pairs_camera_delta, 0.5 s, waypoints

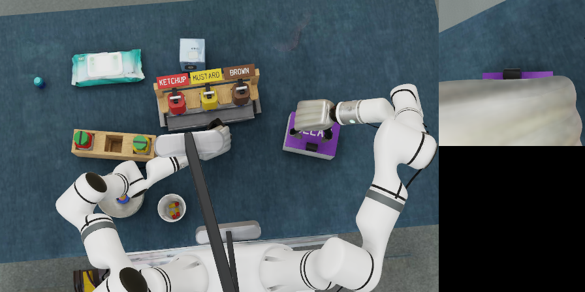R 252 -23 1480, 10 68 72, -95 -15 27, 53, tips -20 89 127, -33 138 146, -32 81 87, -42 81 67, -56 83 54. L -19 -40 1579, -7 -31 95, 99 -14 2, 17, tips -4 97 115, 13 118 143, 18 80 84, 35 78 77, 50 82 63. Camera 1569, 0 -19 -98

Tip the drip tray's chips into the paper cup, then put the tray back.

R: position x=+0 y=+0 z=+0 rotation rx=+0.0 ry=-0.1 rz=+0.0 grip=+6 thumb thumb_x=+0 thumb_y=+1 thumb_z=-1 index index_x=+0 index_y=-1 index_z=+0 | L: position x=-2 y=-21 z=+4 rotation rx=+0.5 ry=-0.3 rz=+0.4 grip=-17 thumb thumb_x=+0 thumb_y=+0 thumb_z=+0 index index_x=+0 index_y=+0 index_z=+0
